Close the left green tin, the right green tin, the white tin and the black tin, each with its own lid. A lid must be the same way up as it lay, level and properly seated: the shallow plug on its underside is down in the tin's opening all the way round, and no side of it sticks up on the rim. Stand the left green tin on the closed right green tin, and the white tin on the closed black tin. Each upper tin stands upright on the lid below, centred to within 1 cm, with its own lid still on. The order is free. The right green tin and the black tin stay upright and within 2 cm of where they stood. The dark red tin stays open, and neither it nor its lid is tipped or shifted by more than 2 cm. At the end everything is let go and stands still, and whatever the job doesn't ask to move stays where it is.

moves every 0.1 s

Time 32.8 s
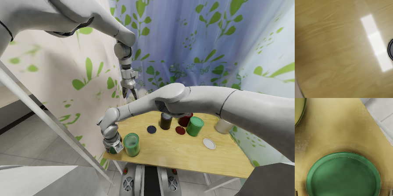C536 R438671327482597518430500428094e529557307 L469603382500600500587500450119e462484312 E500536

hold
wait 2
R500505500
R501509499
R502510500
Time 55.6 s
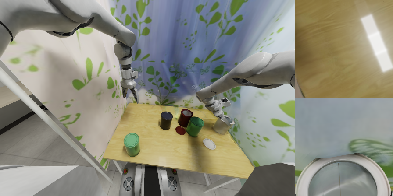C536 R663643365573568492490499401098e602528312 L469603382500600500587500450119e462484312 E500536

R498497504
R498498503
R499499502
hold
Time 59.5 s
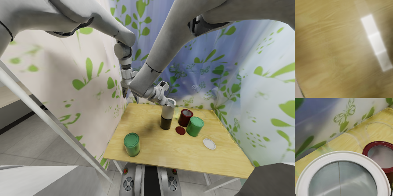C536 R542606376556568547564500424099e541489312 L469603382500600500587500450119e462484312 E500536

R501506501e505507505
R502503502e506505504
R502503499
R500503499
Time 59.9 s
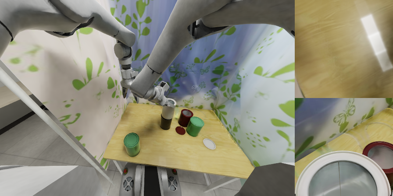C536 R542607376556568547564500423099e542490313 L469603382500600500587500450119e462484312 E500536

R499502499
hold
hold
hold
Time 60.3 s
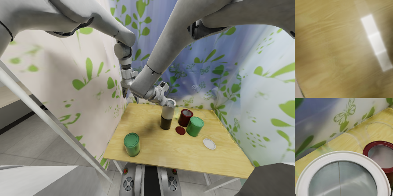C536 R542607376556568547565500424099e542491313 L469603382500600500587500450119e462484312 E500536

hold
hold
R500500500500500501522
R500501500500500501522
R498495499500500500519
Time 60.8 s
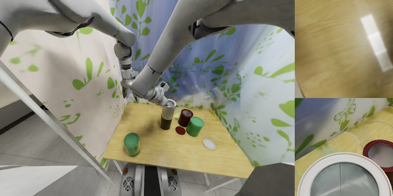C536 R542607376556568547565500424117e542490312 L469603382500600500587500450119e462484312 E500536

R496490496
R490476493
R487465490
R488466491
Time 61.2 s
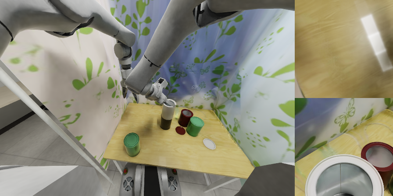C536 R538599373556569547565499424118e541485309 L469603382500600500587500450119e462484312 E500536

R492472493
R496484496
R499493499
hold
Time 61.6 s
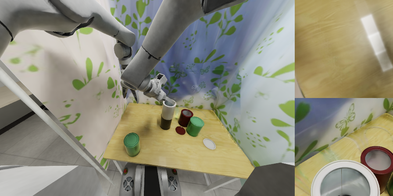C536 R536593371556568547565500424118e540481306 L469603382500600500587500450119e462484312 E500536

hold
hold
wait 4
R493505494498500503500
R486509488496500505500
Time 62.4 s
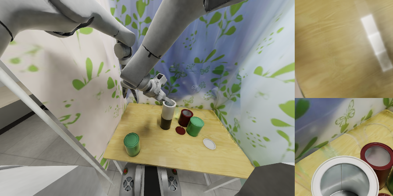C536 R534594370554570546565500424118e541480307 L469603382500600500587500450119e462484312 E500536

R475517480493501509500
R466524473490502512500
R457529468487502515500
R452532464486502517500e510510509
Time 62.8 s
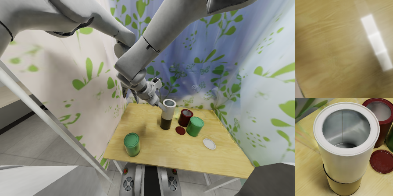C536 R519603358541585534563500423118e545483310 L469603382500600500587500450119e462484312 E500536

R451533462485502518500e510513511
R450532463486502518500
R451533462486503518500
R451534461486503518500
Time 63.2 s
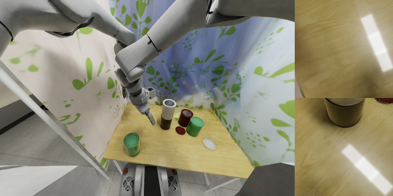C536 R499615343518597515561501421118e549490315 L469603382500600500587500450119e462484312 E500536

R451534461486502518500
R452533461486502517500
R458531465487502515500
R463529469489502513500
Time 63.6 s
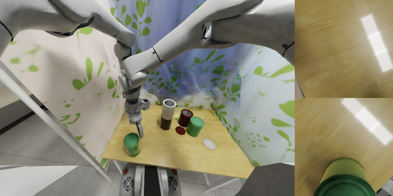C536 R480627329496600498559501419118e554503320 L469603382500600500587500450119e462484312 E500536

R475528478492502509500
R484528485494501506500
R493526492497501503500
R500525497
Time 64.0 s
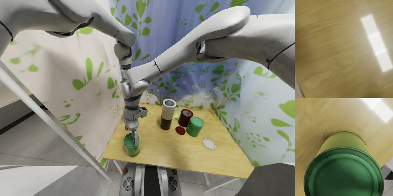C536 R474635324488599492558501418118e556511322 L469603382500600500587500450119e462484312 E500536

R502516500
R503508500
R503504501
R503504501
R503504501
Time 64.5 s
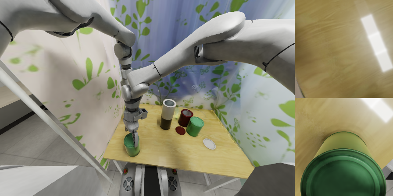C536 R474638324488599492558500418118e555514323 L469603382500600500587500450119e462484312 E500536

R503504501
R502503500
R501502500
hold
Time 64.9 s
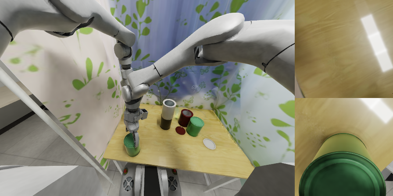C536 R474639324488599492558500418118e555514323 L469603382500600500587500450119e462484312 E500536

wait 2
R500507500
R500513501
R499514500
R498512499
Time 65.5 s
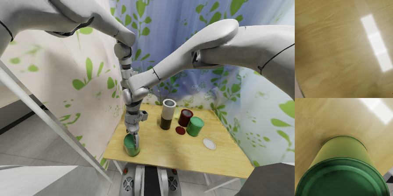C536 R474643324488599492558500418118e555517323 L469603382500600500587500450119e462484312 E500536

R499508499
R499506499
R499503500
hold
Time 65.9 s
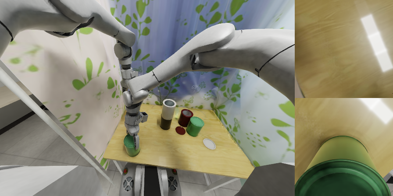C536 R474645324488599492558500418118e554519323 L469603382500600500587500450119e462484312 E500536

hold
hold
R499500500500499500460
R500500500500499499460
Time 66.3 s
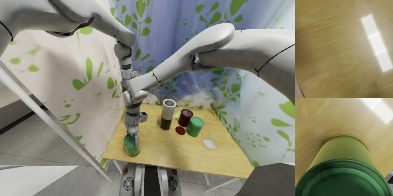C536 R474645324488599492558500419104e554519323 L469603382500600500587500450119e462484312 E500536

R500500499500500499470
R501500499500500500470
R501495499500500500470
R501490499
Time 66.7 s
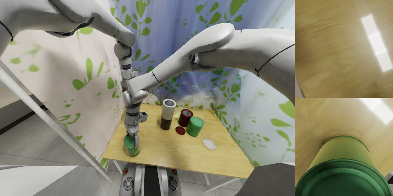C536 R474644324489599492559500419105e554517324 L468602381500600500587500451119e462484312 E500536

R507479502500502500490
R512471505500504500490
R528467511500509500490
R540465514500512500490
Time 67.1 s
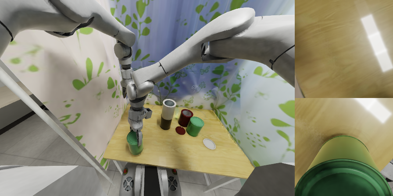C536 R482635325489599492553499415105e562510323 L467602381500600500587500451119e462484312 E500536

R551461519501515500490
R556459521501517500490
R560459522501518500490
R559458522502518500490
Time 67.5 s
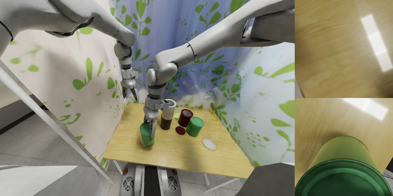C536 R504620332487599494533499405105e583499318 L467602381500600500587500451119e462484312 E500536

R558457521501518500490
R558458521501518501490e554486468
R553462519501517501490e547492468
R549467517501515500490
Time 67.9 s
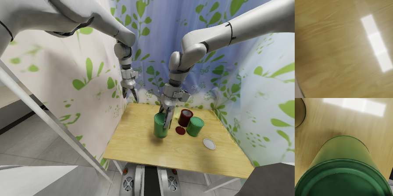C536 R523608338486599497512499401105e601494308 L467602381500600500587500451119e462484312 E500536

R545478516501513500490
R544487516502513500490
R553493517501516500490
R561495519501519501490
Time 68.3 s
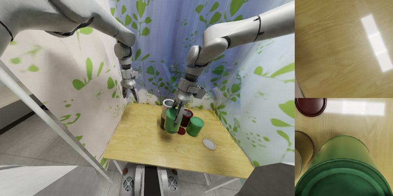C536 R546603345487599501490499401105e614495296 L467602381500600500587500451119e462484312 E500536

R566495522501520501490e532518468
R566494522501520501490
R567495522501521501490
R567495522501521501490
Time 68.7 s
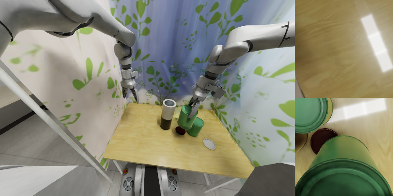C536 R573603353487599504463499407105e624502285 L467602381500600500587500451119e462484312 E500536

R564495522501520500490
R561495520501519500490
R550500516501515500490
R540504514501512501490e502500495
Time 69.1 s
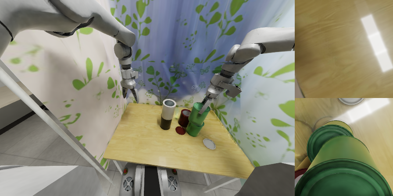C536 R596604359489599507442500418105e627506280 L467602381500600500587500451119e462484312 E500536

R524509508500508501490e500497498
R512507509501504500490
R503506504
R500507500
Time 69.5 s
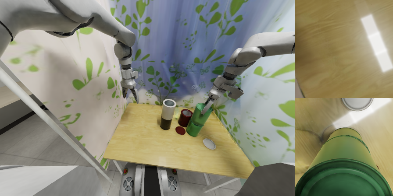C536 R601607362490599509438501422105e627505280 L467602381500600500587500451119e462484312 E500536

R498503500
R498501500
R498500500
R498499500
R498499500
R498499500
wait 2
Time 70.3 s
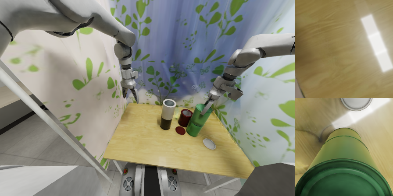C536 R601608362490599508438500422105e627506280 L467602381500600500587500451119e462484312 E500536

R499499501500500501515
R499499501500500501515
R500494501501500500515
R500490500
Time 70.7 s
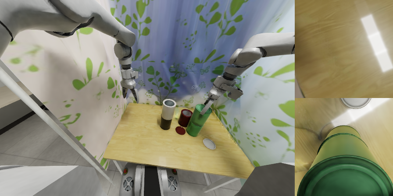C536 R600607362488599509438500422118e627505279 L467602381500600500587500451119e462484312 E500536

R502477499
R504467498e496479497
R504467501e495477497
R502470504
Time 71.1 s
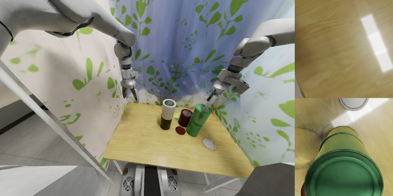C536 R601596361489599509438500422118e627500278 L467602381500600500587500451119e462484312 E500536

R501483502
R502494501
R503499500
R503500500
R502500500
R502500500
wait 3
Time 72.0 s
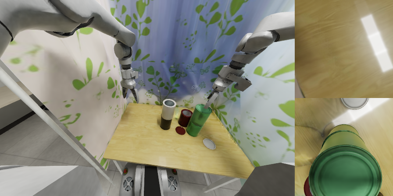C536 R601593361489599509438500422118e626498278 L467602381500600500587500451119e462484312 E500536

hold
hold
R505508495499503499479
R508515490498506499479
R512528480497510499490
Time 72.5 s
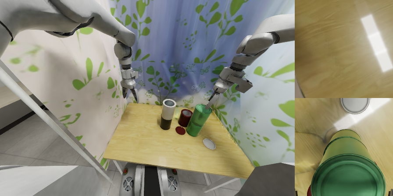C536 R603595360491599509435501424095e627499277 L467602381500600500587500451119e462484312 E500536

R516538474497513498500
R519547467496516498500
R521552463495518499500
R520551464495517499500e507526487
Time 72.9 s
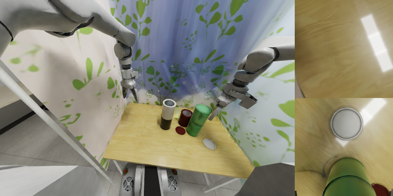C536 R613615348497600506418501442096e631511272 L467602382500600500587500451119e462484312 E500536

R518548467496516499500e505520488
R516546477497512499500
R511548484498509500500
R507559486498507500500
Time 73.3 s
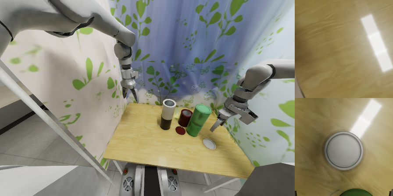C536 R620634339499600503410501456096e632518270 L467602382500600500587500451119e462484312 E500536

R504566488498506500500
R504567487498505500500
R504566487498504500500
R502556490498503500500
